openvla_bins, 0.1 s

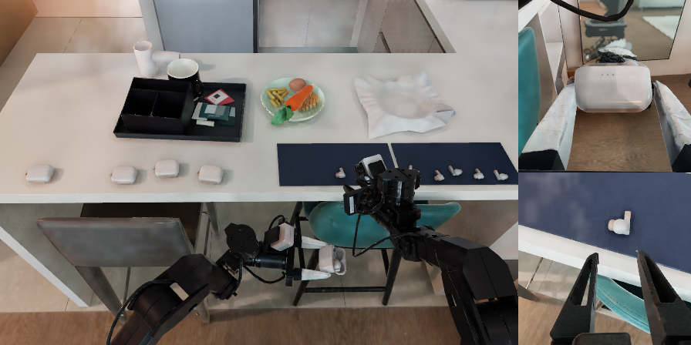R 222 29 869, -29 -37 88, 94 -27 19, 33. L 139 183 769, 99 5 -9, -10 77 -63, 60. Camera 749, 1 -62 -79

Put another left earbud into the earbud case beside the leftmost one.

128 126 132 130 130 132 86 128 128 128 128 128 128 48
